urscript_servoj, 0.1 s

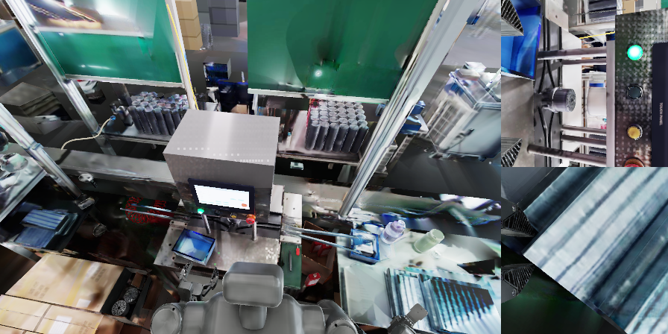R joints 53 -46 -25 -85 -88 14 -32, 92 -727 50, 16 -55 -82, -84 -51 18, 31. L joints 73 13 7 -149 10 -4 -1, 264 224 319, 95 -16 -26, -17 -99 0, 105. Camera -106 -2 1402, 66 3 -75, 3 -100 -1
servoj([0.9296, -0.8071, -0.4350, -1.4922, -1.5310, 0.2376, -0.5561]) # right
rq_move(181) # right
servoj([1.2708, 0.2348, 0.1308, -2.5954, 0.1757, -0.0693, -0.0228]) # left
rq_move(0) # left

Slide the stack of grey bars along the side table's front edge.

servoj([0.9338, -0.8037, -0.4379, -1.5022, -1.5319, 0.2359, -0.5602]) # right
rq_move(183) # right
